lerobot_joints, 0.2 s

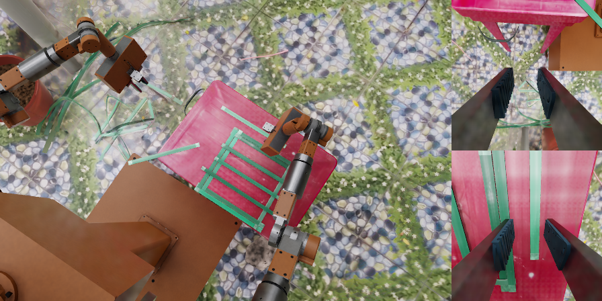R joints 147 -89 -111 -28 29 81 -82, 582 -192 41, 1 19 -98, 100 -2 0, 35. L joints -111 -72 121 -95 -43 92 56, 478 288 114, 1 -34 -94, -100 0 -1, 27. Camera 241 -193 1164, 18 10 -98, 53 -85 2
{"right_j1.pos": 146.6, "right_j2.pos": -88.6, "right_j3.pos": -110.7, "right_j4.pos": -28.2, "right_j5.pos": 28.6, "right_j6.pos": 81.2, "right_j7.pos": -81.7, "right_grip.pos": 40, "left_j1.pos": -110.8, "left_j2.pos": -72.2, "left_j3.pos": 121.2, "left_j4.pos": -94.8, "left_j5.pos": -42.8, "left_j6.pos": 92.0, "left_j7.pos": 55.9, "left_grip.pos": 31}

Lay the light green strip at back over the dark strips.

{"right_j1.pos": 149.0, "right_j2.pos": -89.1, "right_j3.pos": -109.9, "right_j4.pos": -24.0, "right_j5.pos": 27.6, "right_j6.pos": 80.3, "right_j7.pos": -83.0, "right_grip.pos": 40, "left_j1.pos": -110.8, "left_j2.pos": -72.2, "left_j3.pos": 121.2, "left_j4.pos": -94.8, "left_j5.pos": -42.8, "left_j6.pos": 92.0, "left_j7.pos": 55.9, "left_grip.pos": 31}
